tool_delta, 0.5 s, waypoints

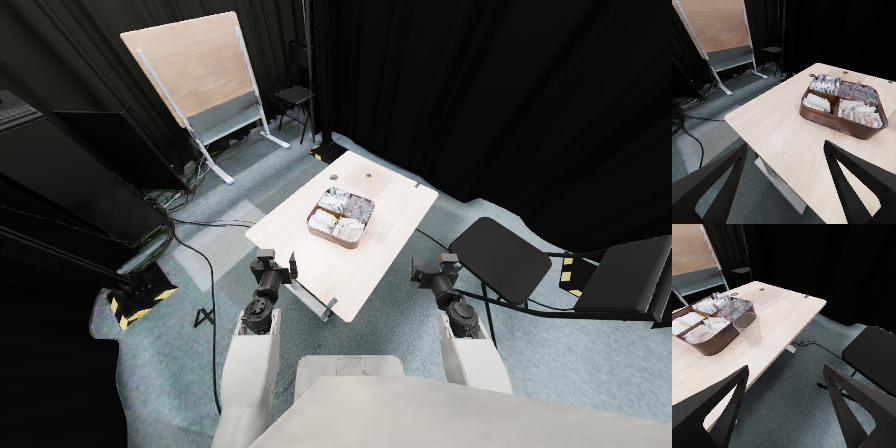R 302 620 279, 1 38 93, 100 2 -2, 89. L -192 600 288, -2 36 93, 100 -2 2, 89. Base. Camera 771, -1 82 57, 100 1 0

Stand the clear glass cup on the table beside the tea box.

B522491528
